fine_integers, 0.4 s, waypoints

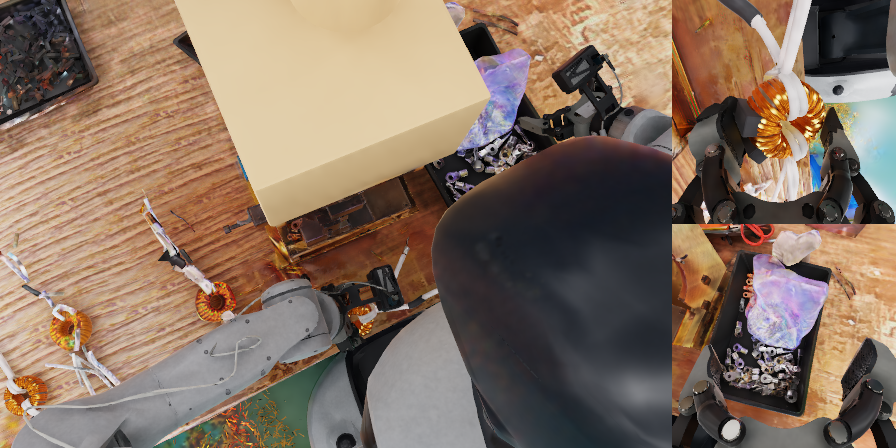R 353 -345 222, 77 22 -60, 25 -97 -3, 121. L 172 95 93, -10 -33 -94, -99 11 6, 74. Camera 147 136 1174, 17 -8 -98, -44 -90 0
35261,-34510,22191,-26745,-3202,-13309,12060,17154,9482,9302,19031,-20997,2598,7357

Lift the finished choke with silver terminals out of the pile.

35261,-34510,22191,-26745,-3202,-13309,12060,16967,4478,7785,18789,-21094,2561,3297
